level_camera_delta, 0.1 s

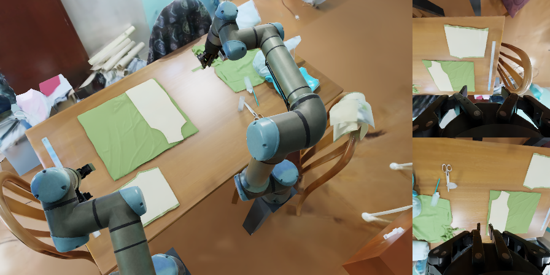R 0 911 914, -25 96 13, -79 -12 -61, 24. L -435 857 343, -29 87 39, -80 1 -60, 88. Camera 1276, 0 86 50, 100 0 0

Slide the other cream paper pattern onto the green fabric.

R576464448511499505501
